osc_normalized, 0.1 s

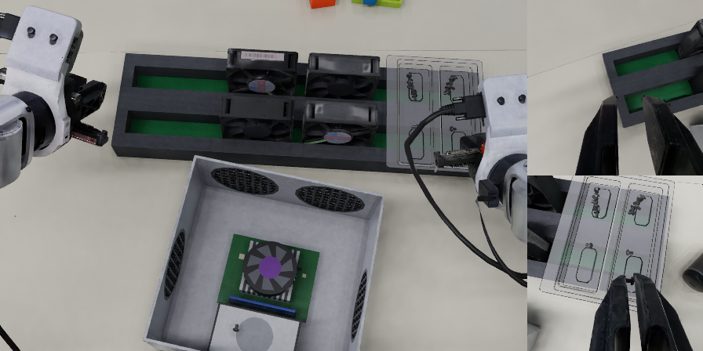R 368 -174 89, 65 11 -75, 17 -98 0, 6. L 385 219 154, 69 -23 -69, -31 -95 1, 17. Camera 89 35 721, 34 1 -94, 4 -100 0

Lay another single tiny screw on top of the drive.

[-0.025, 0.005, 0.013, 0.006, -0.003, 0.116, 1.00, 0.000, 0.000, 0.000, 0.000, 0.000, 0.000, 0.57]
